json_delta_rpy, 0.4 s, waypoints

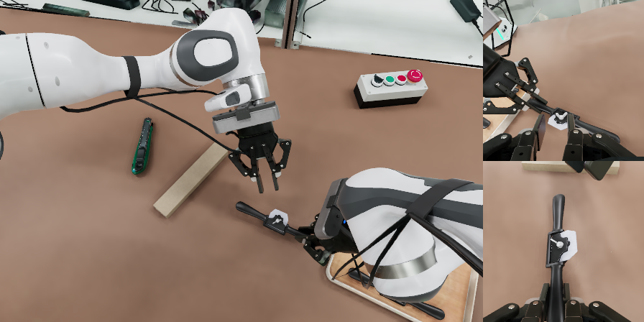R 366 -96 46, 9 57 -82, 95 -28 -9, 19. L 436 -2 128, -72 -37 -59, -24 93 -28, 30. Camera 158 5 771, 45 8 -89, 17 -98 0

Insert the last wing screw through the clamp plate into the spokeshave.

{"right": {"position": {"x": -1.4, "y": -0.4, "z": 19.8}, "rotation": {"roll": 1.2, "pitch": 3.1, "yaw": 0.6}, "grip": 0.00}, "left": {"position": {"x": 2.6, "y": 0.6, "z": 4.8}, "rotation": {"roll": 0.0, "pitch": 0.1, "yaw": -0.1}, "grip": 0.34}}
